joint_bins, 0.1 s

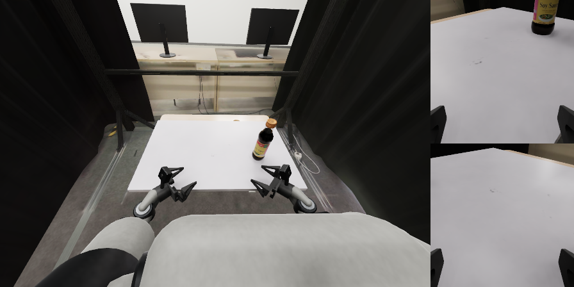R joints 53 43 21 -136 25 -7 -43, 374 -153 62, 66 74 -14, 74 -67 0, 89. L joints 55 43 22 -138 26 -8 -43, 364 150 62, 66 -74 -13, -74 -67 0, 89. Torso joints 522. Base. Camera 68 55 571, 69 -3 -72, -2 -100 3

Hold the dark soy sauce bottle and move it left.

128 128 128 128 128 128 128 252 128 128 128 128 128 128 128 253 128 130 129 128
